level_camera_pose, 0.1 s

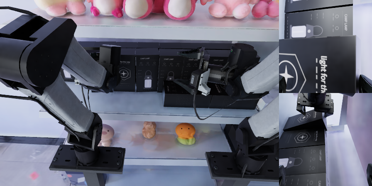R 136 303 551, -93 2 37, 1 -100 10, 98. L -166 350 646, -43 26 87, -3 -96 27, 85. Camera 499, 0 59 80, 100 0 0
R534576388407502537501400510098 L458587411457526587497404527085

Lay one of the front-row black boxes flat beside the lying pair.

L459590403456526586497404528080
